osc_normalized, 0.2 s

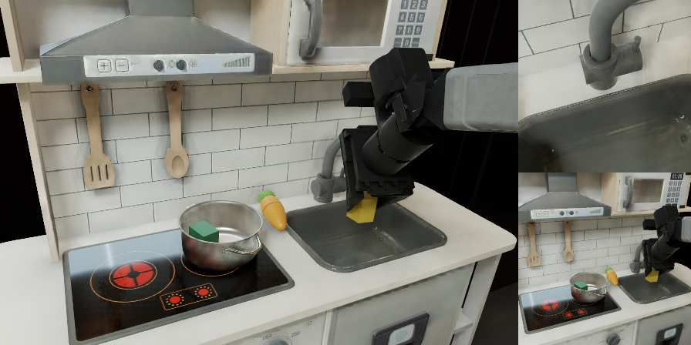R 412 -91 125, 69 -20 -69, -29 -96 0, 36. Camera -21 300 421, 82 -40 -41, -42 -90 5

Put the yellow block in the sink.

[0.033, -0.017, -0.119, -0.006, 0.004, -0.002, 0.79]
